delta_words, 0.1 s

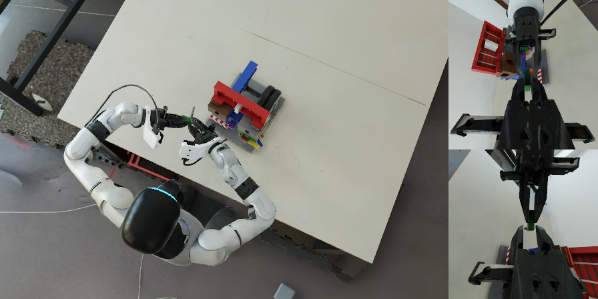R -100 1209 371, -61 28 74, 32 -77 56, 24. L -122 1196 367, 93 36 -4, -32 78 -54, 11. Camera 1398, 0 97 23, 100 0 0

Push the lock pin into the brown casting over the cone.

R up 1 tipaway 0 close 3 L right 0 tipaway 0 close 11
